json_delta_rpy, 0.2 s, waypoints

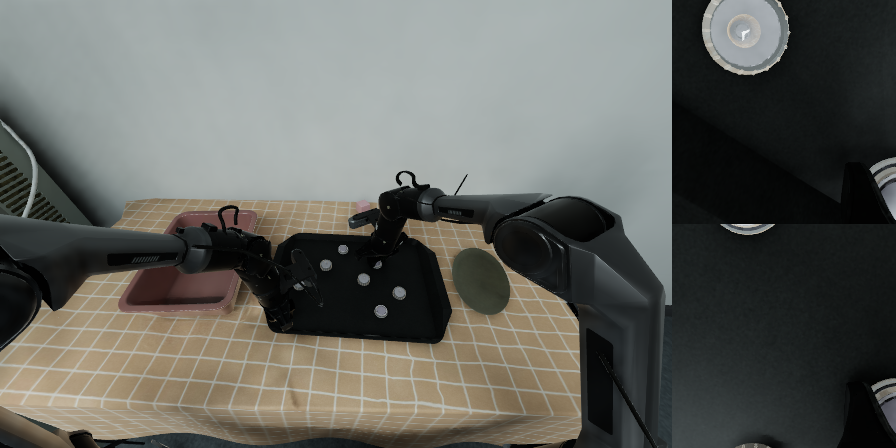R 408 -100 16, 12 7 -99, 44 -90 0, 28. L 264 122 28, 7 -13 -99, -88 -48 0, 28. Camera -2 13 534, 73 -1 -68, -1 -100 0

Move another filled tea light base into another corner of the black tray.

{"right": {"position": {"x": 10.2, "y": -25.2, "z": 32.0}, "rotation": {"roll": -0.5, "pitch": 0.2, "yaw": -0.1}, "grip": 0.17}, "left": {"position": {"x": -2.9, "y": 0.0, "z": -11.3}, "rotation": {"roll": 0.2, "pitch": -0.3, "yaw": 0.1}, "grip": 0.41}}
